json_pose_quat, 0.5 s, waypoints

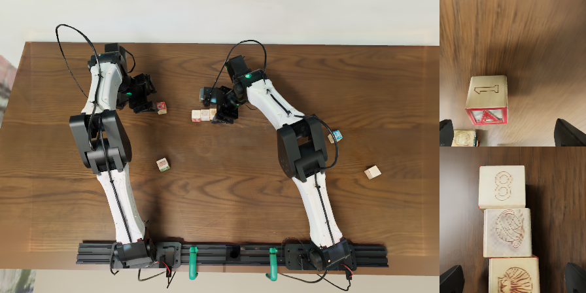R 458 60 29, -1 58 -82, 100 1 -1, 69. L 489 265 53, 10 -41 -91, 99 16 4, 69. Camera 27 37 896, 33 1 -94, 1 -100 0
{"right": {"position": [0.458, 0.060, 0.029], "rotation": [0.218, -0.671, -0.677, -0.209], "gripper": 0.069}, "left": {"position": [0.489, 0.265, 0.053], "rotation": [0.175, 0.636, 0.741, -0.127], "gripper": 0.069}}

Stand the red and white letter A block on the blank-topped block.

{"right": {"position": [0.459, 0.057, 0.076], "rotation": [0.189, -0.706, -0.653, -0.199], "gripper": 0.070}, "left": {"position": [0.479, 0.254, 0.023], "rotation": [0.155, 0.640, 0.737, -0.151], "gripper": 0.070}}
